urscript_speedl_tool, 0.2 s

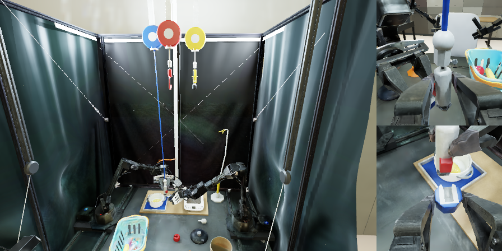R -120 848 1085, -73 45 51, 57 -1 82, 36. L -158 789 1108, 20 2 -98, -98 -4 -20, 21. Camera 1026, 0 28 96, 100 -1 0

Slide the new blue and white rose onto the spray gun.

speedl(in_tool([-0.002, 0.000, 0.001, 0.00, 0.00, 0.00]), a=5) # right
rq_move(255) # right
speedl(in_tool([0.000, 0.000, 0.000, 0.00, 0.00, 0.00]), a=5) # left
rq_move(255) # left
